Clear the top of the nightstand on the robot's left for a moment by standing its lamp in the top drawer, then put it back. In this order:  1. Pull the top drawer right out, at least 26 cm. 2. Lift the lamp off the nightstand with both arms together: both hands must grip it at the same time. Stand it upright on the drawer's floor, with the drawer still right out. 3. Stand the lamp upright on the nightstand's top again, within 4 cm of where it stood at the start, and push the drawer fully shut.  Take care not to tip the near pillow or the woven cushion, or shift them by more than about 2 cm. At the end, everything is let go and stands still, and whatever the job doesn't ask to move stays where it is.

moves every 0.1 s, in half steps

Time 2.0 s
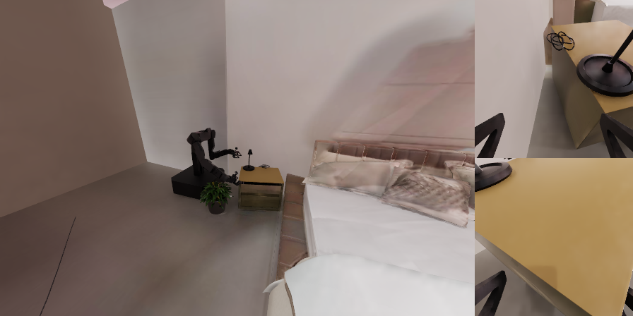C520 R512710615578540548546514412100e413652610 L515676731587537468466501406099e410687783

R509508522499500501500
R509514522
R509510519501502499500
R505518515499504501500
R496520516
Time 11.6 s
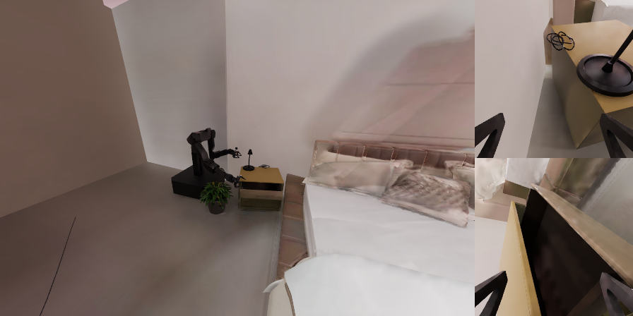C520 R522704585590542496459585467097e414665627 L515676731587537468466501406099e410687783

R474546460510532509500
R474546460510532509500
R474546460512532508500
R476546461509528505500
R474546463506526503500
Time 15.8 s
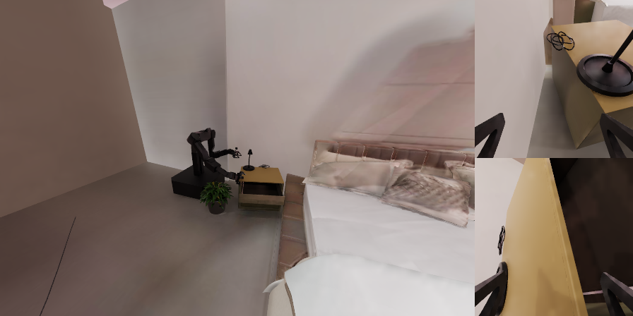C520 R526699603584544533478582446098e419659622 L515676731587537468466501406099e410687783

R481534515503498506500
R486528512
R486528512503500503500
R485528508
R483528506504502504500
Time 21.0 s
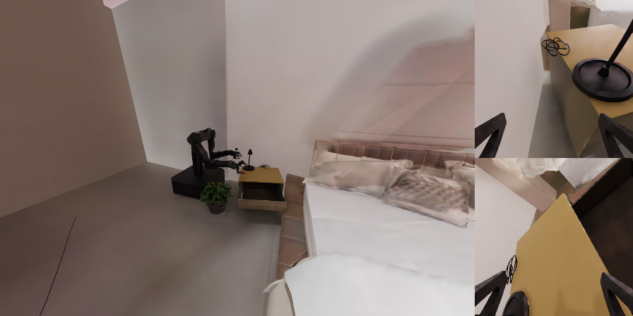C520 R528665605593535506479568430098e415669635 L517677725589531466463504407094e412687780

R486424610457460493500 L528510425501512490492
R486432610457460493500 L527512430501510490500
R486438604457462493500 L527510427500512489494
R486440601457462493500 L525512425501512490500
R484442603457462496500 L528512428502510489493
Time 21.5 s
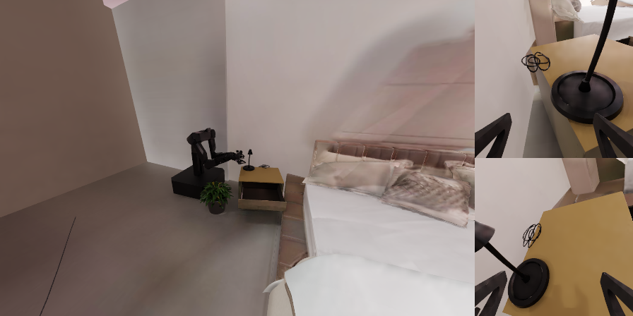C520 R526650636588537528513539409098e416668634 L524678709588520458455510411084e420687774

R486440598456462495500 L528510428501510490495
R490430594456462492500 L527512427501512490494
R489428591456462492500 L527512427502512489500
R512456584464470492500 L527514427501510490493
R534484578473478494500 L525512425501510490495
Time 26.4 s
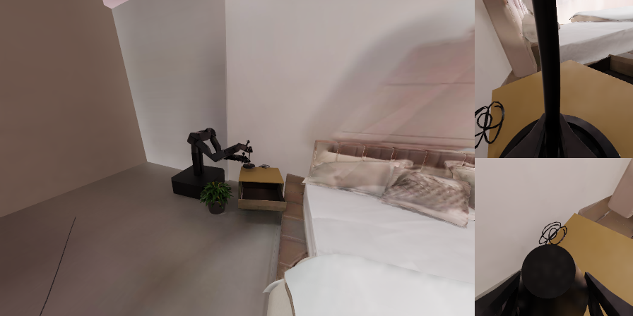C520 R546635663576551542548500412064e439642629 L545670664584511447446520418012e454672748

R506446413505504494490 L502448415496502496490
R506442413505504494490 L504444416495502493490
R507442422504504493490 L505442423495502493490e539454449
R506442429504504493490 L506444432495502493490e539452457
R507452454505502494490 L507452460498500490490
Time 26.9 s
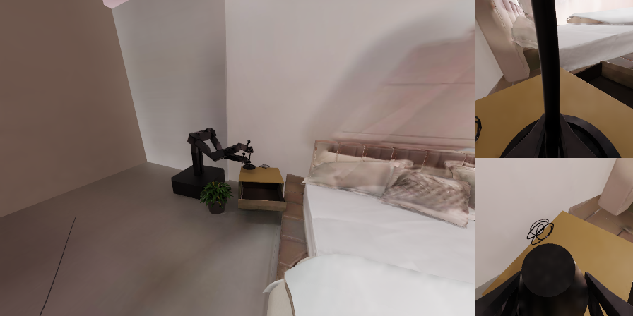C520 R546631647576551541548500412064e438635621 L545665648584511447446519418012e459665737

R505460477505502494490 L502460477497500492490
R505464488505502494490 L502466491495500493490
R504464490504502493490 L504466493495500493490
R504464490504502493490 L504464493495500493490
R504464490505502491490 L504464493495500493490
R504466493504502493490 L504466493497500494490
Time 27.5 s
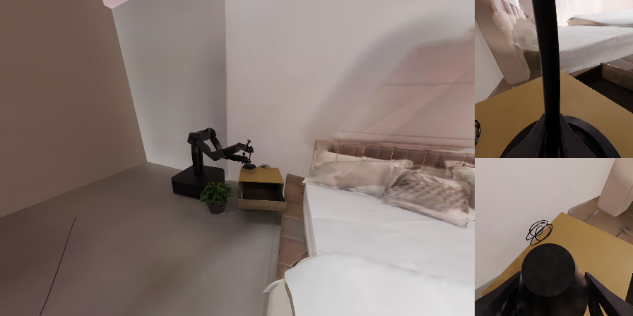C520 R546629645576550542548500412064e438634621 L545663647584510447446520418012e460664735

R503472494 L501474493
R501482496 L498484496
R500492497 L499492499
R501496499 L497496500
hold
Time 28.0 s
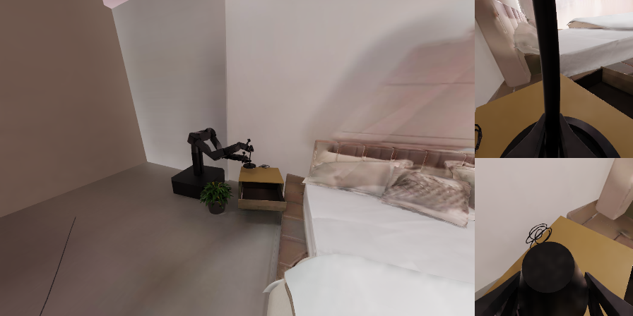C520 R547626645577548542548500412064e439633620 L545661647584508447447520418012e461663735

hold
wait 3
L499502499500502500540
L500502500500502500540
L500508503501500501538
L502522504503498503518
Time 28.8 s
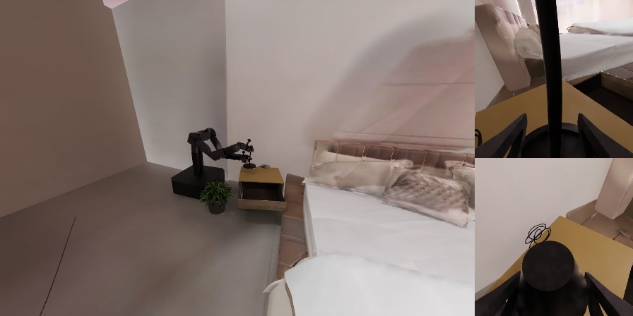C520 R547627644577548541547501412064e439633620 L545658646584505446446519418054e461663735

L502522504503500503505
L500522503
L502518504
L500514503
R498500487500504500490 L471506520501500501511
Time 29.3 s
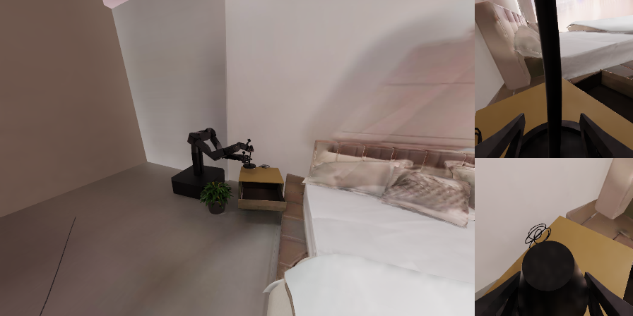C520 R547627644577548541547500412064e438634620 L545659646584508447446520418059e460665736

R497502470500510500490 L443500538501500501511
R495506441501520499490 L416498556496498499518
R491508421500526497490 L411504564494496500513
R488514401500530497490 L409508566493492505512e447550566
R487516390501534499490 L414510567492488506506e449542559
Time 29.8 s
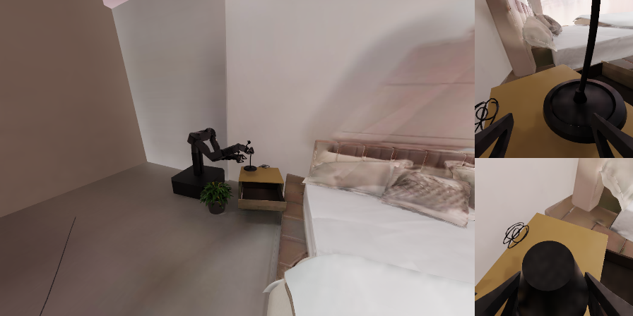C520 R546629626584548524527500404064e434636616 L527662660587511452451516414082e447676747

R488514380501538499490 L415516563492488506508
R488512380500540497490 L413526564491484510506
R487512379501540496490 L412532563491486513508
R487518379501538499490 L415528563489486512506e427530541
R487526376501540501490 L418524563489484512507e432524541
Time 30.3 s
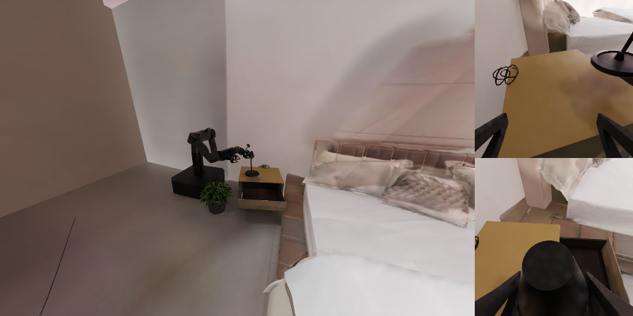C520 R544631599589545496495500400064e429637612 L509669675592516465463506407092e431685755

R488526372501540501490 L419526561493486510505
R488518375501540499490 L437522548493490507505
R488512375500540497490 L452518534495492506500
R492536403500530497490 L478502521
R493568428500522500490 L488496508e511498515
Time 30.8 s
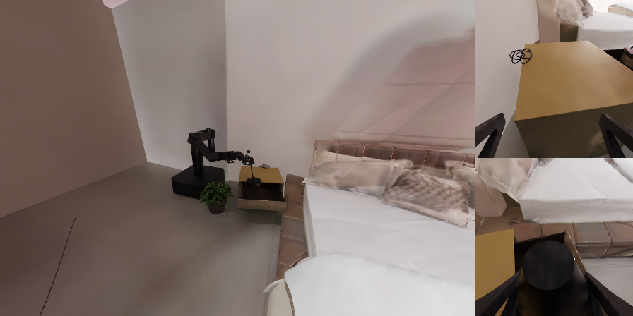C520 R542640568583543465461500408064e429633609 L497675686594521474473500404098e419688761

R494600465502510504490 L493496502e522496515
R495616490503504506490 L499496499
R496610513503500506490 L506488500
R497604527502500507490 L506488500
R503586549500496506490 L503492503
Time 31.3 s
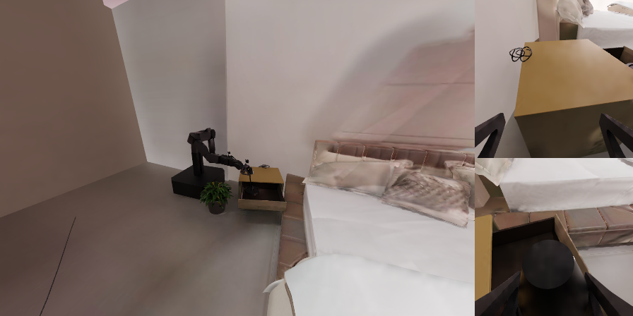C520 R539664564580546460455500410064e428637611 L496675686594521473472500404098e421688762

R504570564502496504490 L503494503e523496510
R503556565500496503490 Le523496510
R504548564 L501494496
R506538552 L499502499
R509532544497496500490 L497504500
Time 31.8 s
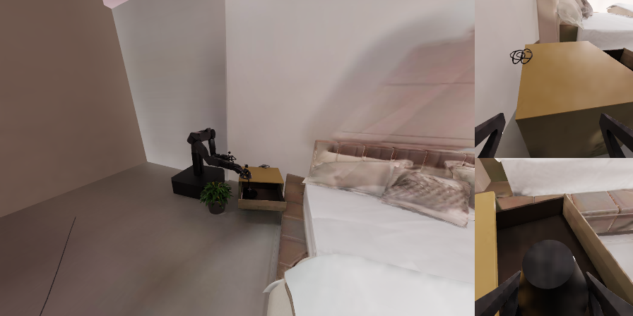C520 R537680574578549462456501410064e426646616 L496674686594520473472501404098e423687764

R508526529
R509526519 L496502499
R502526507 Le516496506
R499524499 Le519496506
R499522501499496504538 L504496498
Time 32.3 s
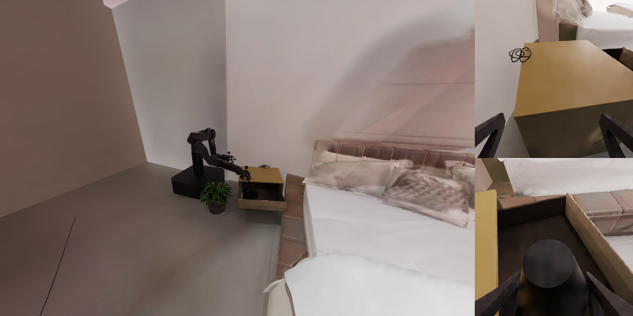C520 R538683575580546462456501410066e427646617 L495674686594521473472500404098e425687764

R496520504500498506538 L506498503
R495524509500498506533 L503500503
R486546512502498510512
R481560512502500513500
R479562511502500513500
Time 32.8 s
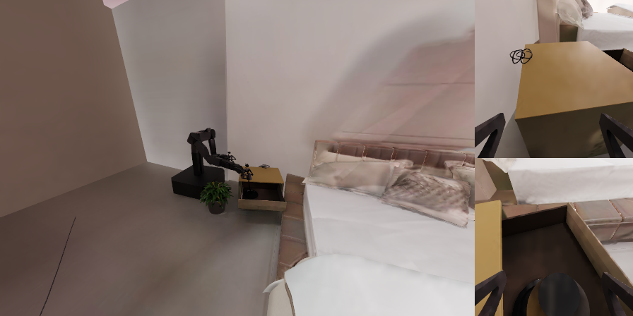C520 R540678575582543462457501410100e428645617 L496674686594520473472500404098e426687764

R483548506502500510500
R485540505500500508500
R492522503
R499506501
hold
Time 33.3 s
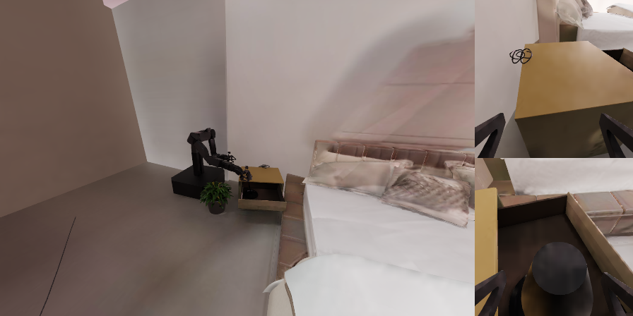C520 R538684576580547462457500410100e427646617 L496674686594520473472500404098e426687764

hold
hold
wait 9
R496498502501500499486
R492496500501500499486
R494492500501500499460
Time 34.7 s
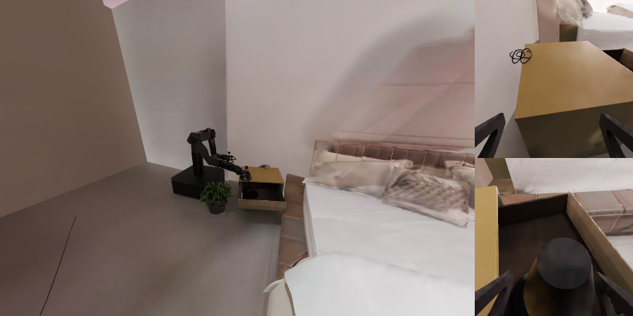C520 R538684576579547462457499410078e427647617 L496674686594521473472500404098e426687764

R497494497501500499460
R500494500500498497460
R500494497500500497460
R500494500501500499460
R499494499501500499460
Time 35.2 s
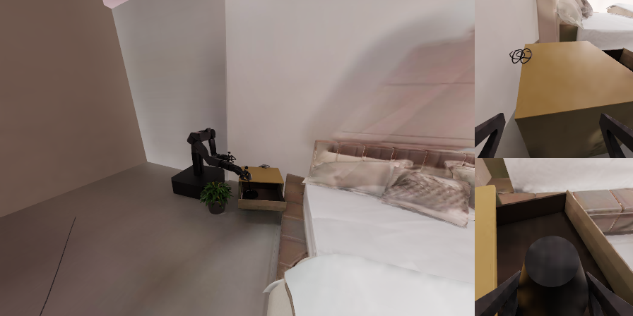C520 R537684576579548462457499410064e426647617 L496674686594521473472500404098e426687764

R503482506
R508470512
R511446502
R512430487498498493490
R517414470495498490490
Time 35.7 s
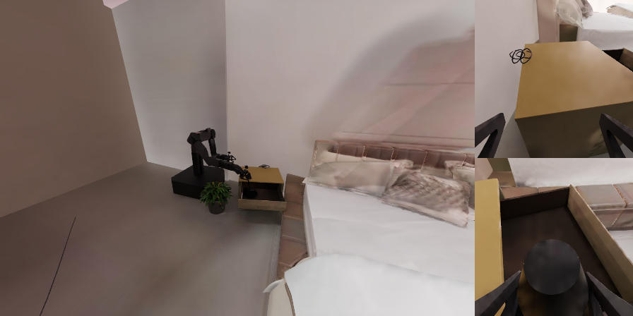C520 R536684578577552464458499409064e425649617 L496674686594521473472500404098e426687764

R524396451495500487490
R527376435495504485490
R531358428494504483490
R532350439492502482490
R528352449494502483490
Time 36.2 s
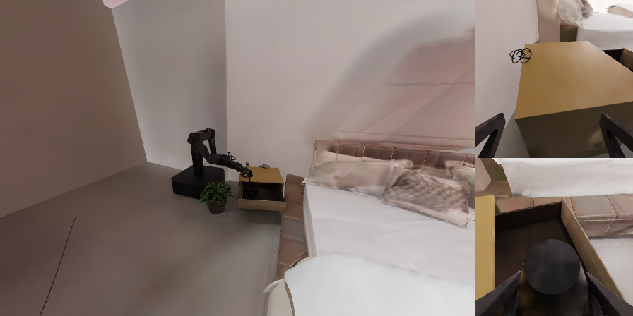C520 R539671568578551464458499409064e428639612 L496674686594521473472500404098e426687764

R521354468497502486490
R518350478497502486490
R519336485494500483490
R521318486494500480490
R522312485491502478490
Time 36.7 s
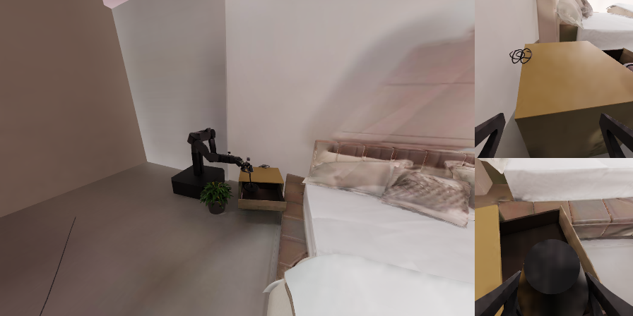C520 R539658567576554465458499409064e429635610 L496674686594521473472500404098e426687764

R519318485491502478490
R514360488494500480490
R511398488494500483490
R507424487497502486490
R504430487497502486490
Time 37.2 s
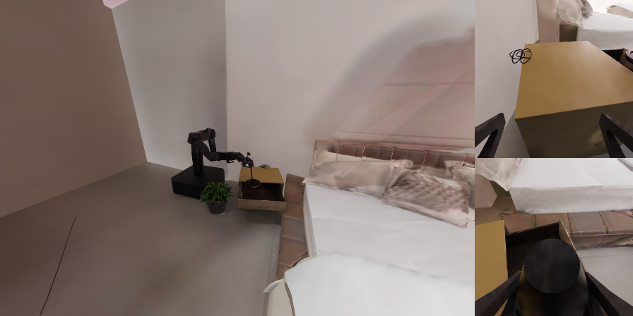C520 R541644567578550463458499409064e430631609 L496674686594521473472500404098e426687764

R505430488497502486490
R505430488497502486490
R507434490497500489490
R505444494497500489490
R503466497498500493490
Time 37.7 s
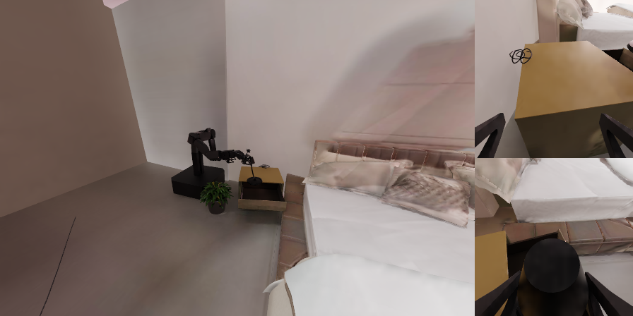C520 R541635565581545462458499409064e430629608 L496674686594521473472500404098e426687764

hold
R500514500
R500514500
R500512500
R500506503
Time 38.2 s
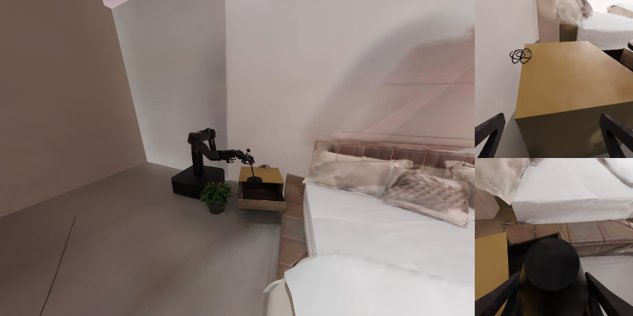C520 R541635565581545462458500409064e430628608 L496674686594521473472500404098e426687764

R499506501
R500506503
R500506503
hold
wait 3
R501498520500496500490
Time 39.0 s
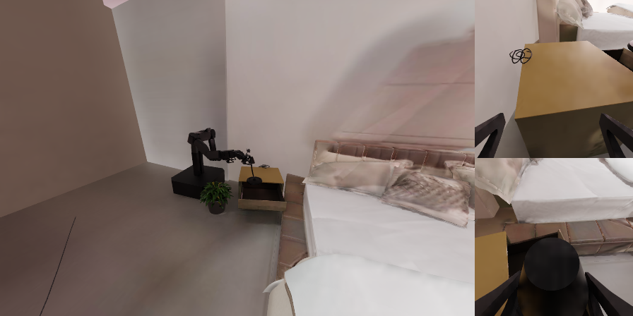C520 R541635565581545462458500409064e430629608 L496674686594521473472500404098e426687764

R503498538500492500490
R506496568499484499490
R508490586499478499490
R509484609498474496490
R511480624498472496490
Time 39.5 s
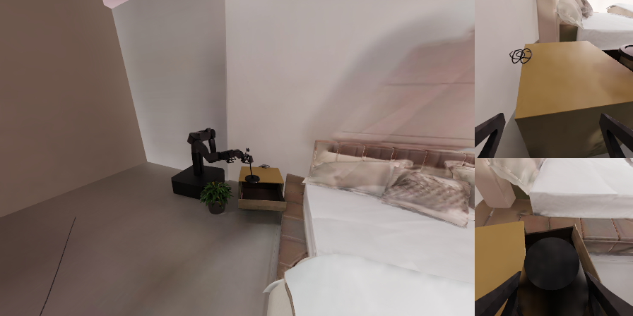C520 R540637580584548474470500404064e427637610 L496674686594521473472500404098e426687764

R514482638497468494490
R514486641498468496490
R510488634500468497490
R508490630499470499490
R507492629499472499490
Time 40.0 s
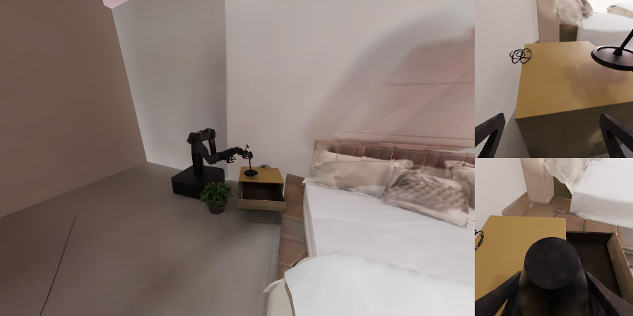C520 R542635611588548496496499400064e428644616 L496674686594521473472500404098e426687764

R508492633500470497490
R508496636501468499490
R507496634500470500490
R505498633500470500490
R505498633501470499490
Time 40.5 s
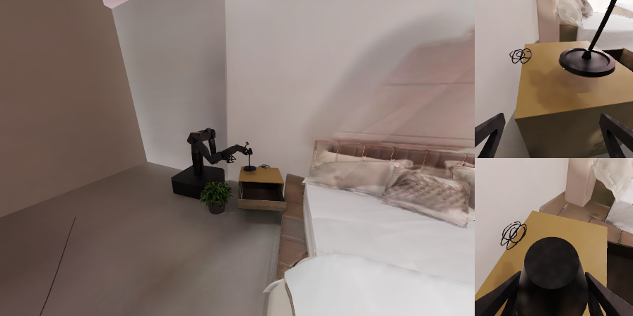C520 R543634641586548518521499402064e432646623 L496674686594521473472500404098e426687764

R504500634503470500490
R504502634501470501490
R504502631501470501490
R504502629501472501490
R506528587501482501490
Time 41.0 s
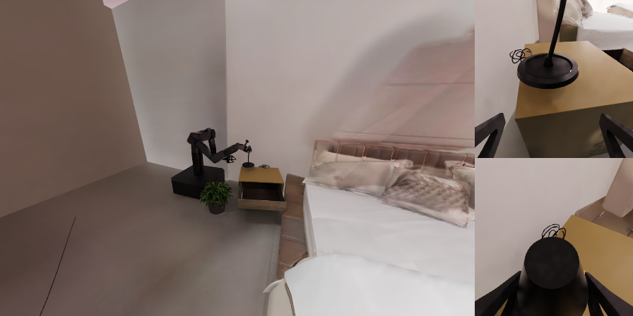C520 R543635670579547538544499410064e437647632 L496674686594521473472500404098e426687764

R506554552501490501490
R503568514
R500578506500500508490
R499564504500500506490
R501546501
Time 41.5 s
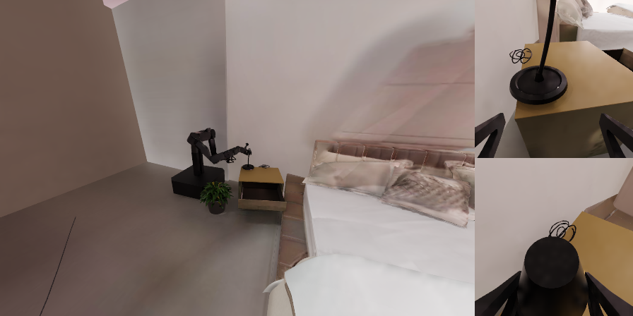C520 R544646674578547541546500411064e436650634 L496674686594521473472500404098e426687764

R505530494
R507528490
R504524490499500504538
R503516497499500504538
R503518494497502506533
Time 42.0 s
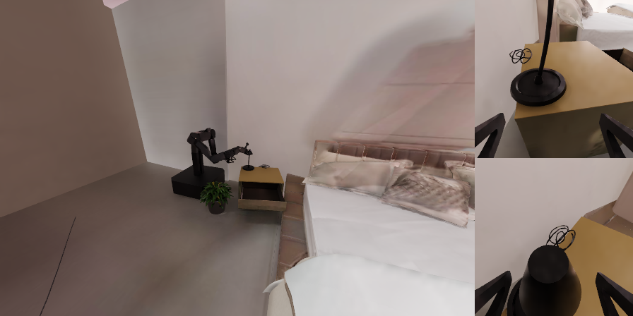C520 R546643674580544542547498412093e437649634 L496674686594521473472500404098e426687764

R497542494499502510512
R494554495500502511500
R494556495499502513500
R496546496500502511500
R497536497500500508500
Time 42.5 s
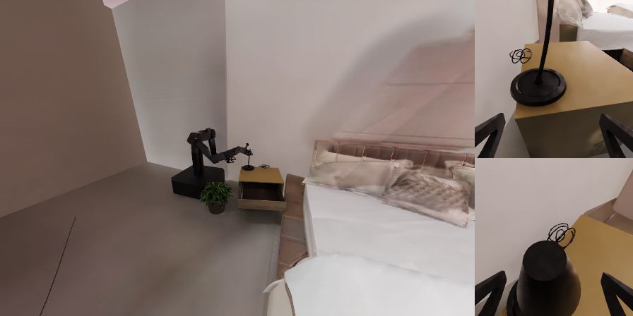C520 R545646674579546542547500412100e437650634 L496674686594521473472500404098e426687764

R497518500
R500506500
hold
hold
R483492492
R465480484
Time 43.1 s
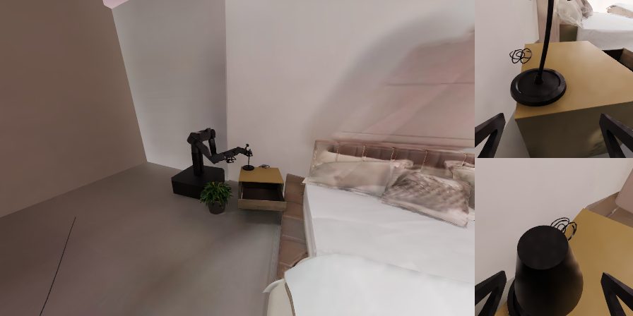C520 R543648673577549542548500412100e435651633 L496674686594521473472500404098e426687764

R442460471
R429444459501502493500
R424444438507508490500
R425452425512514492500
R452492399525528493500
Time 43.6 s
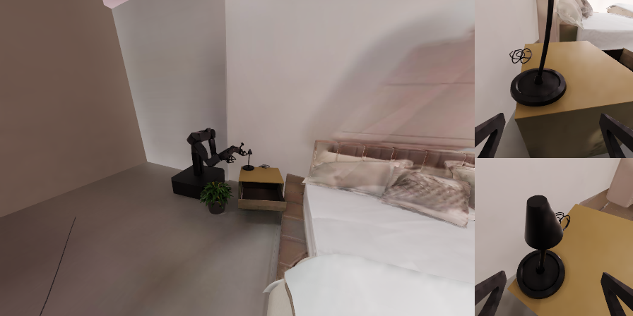C520 R528640659581544539540507409100e423659627 L496674686594521473472500404098e426687764

R481520385537540493500
R492552379541542500500
R498556378541542500500
R499556371541544500500
R499556374542544498500
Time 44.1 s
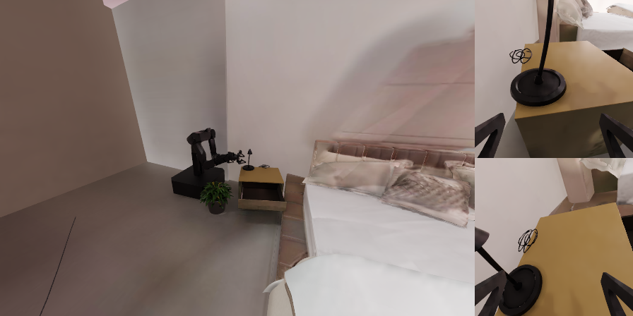C520 R527651628593531518505539408100e412668629 L496674686594521473472500404098e426687764

R499560380544544500500
R501562381544544502500
R503562388544542500500
R504562392542542495500
R501570387542546495500
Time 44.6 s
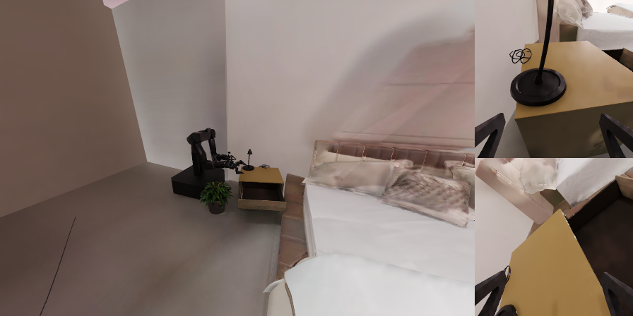C520 R525665599596528492475566429100e410671632 L496674686594521473472500404098e426687764

R503566388541546494500
R504564389538546491500
R503570391536546490500
R499584395537546493500
R494590397535546494500
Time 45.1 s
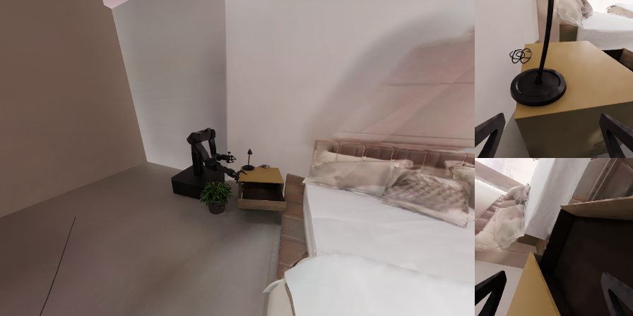C520 R525684568586526456460587472100e418665630 L496674686594521473472500404098e426687764

R489594427530534500500
R478598450524522506500
R478588485517512508500
R483580509515502511500
R489546512507500504500
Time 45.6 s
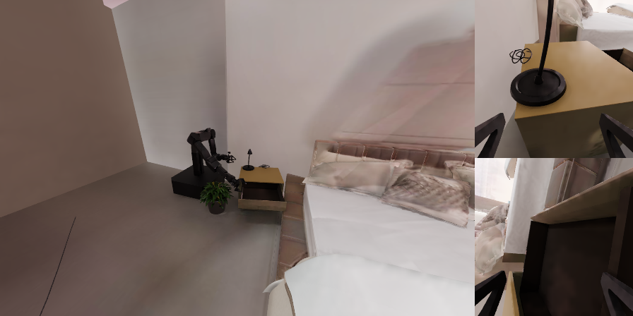C520 R521703561579535449454588490099e421657622 L496674686594521473472500404098e426687764

R489528503504502504500
R485526502
R485528505504502504500
R487526505
R487526505
R491526510
R494526516504498504500
R496526519
R496524516
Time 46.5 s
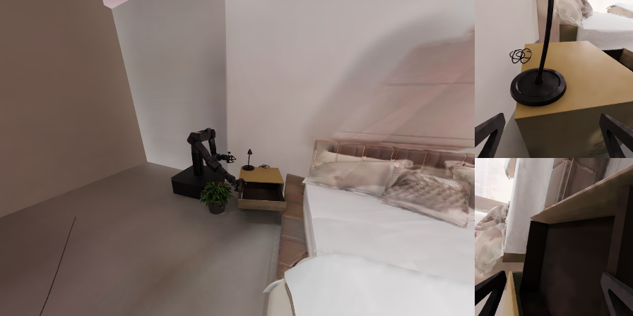C520 R521703561579535449454588490099e422656622 L496674686594521473472500404098e426687764

R495524514
R495524514
R495524514
R495524514
R495524514
R495524514
R493522513
R495522512
R495520512
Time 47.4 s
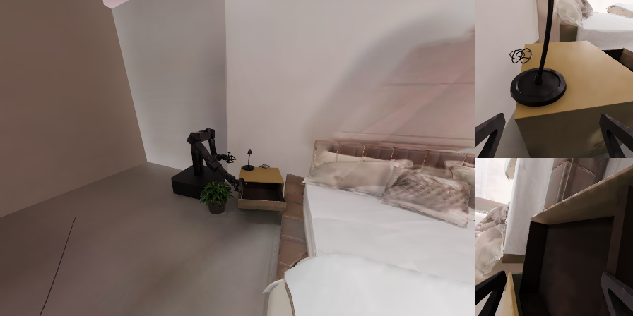C520 R521703561578535448454588491099e421657622 L496674686594521473472500404098e426687764

R495522512
R495522512
R495522512
R495522512
R495522512
R495522512
R495522512
R495522512
R497522521506490505500
R497524530509480505500
R495526541507478507500
R495532550507478510500
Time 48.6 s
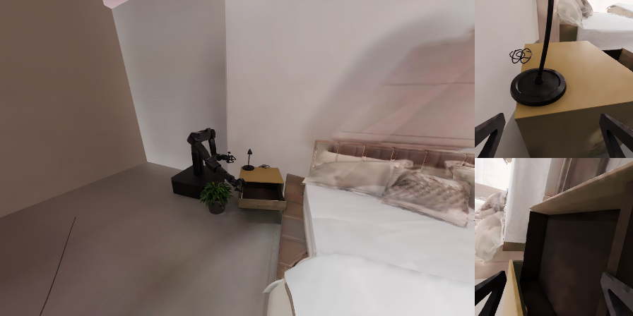C520 R521703565583538459454588488099e420659623 L496674686594521473472500404098e426687764

R494536560506476511500
R494542568506472514500
R493544575505470513500
R492548577503468514500
R492548580502466513500
